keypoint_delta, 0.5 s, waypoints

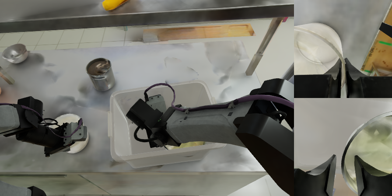R 3 617 261, -4 87 50, 98 -7 20, 33. L -335 628 237, 37 92 13, 21 5 -98, 5. Camera 700, -6 82 57, 100 8 0

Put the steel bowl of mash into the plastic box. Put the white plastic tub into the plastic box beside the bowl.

R500450499498500500507498502 L502483500499500505501500495
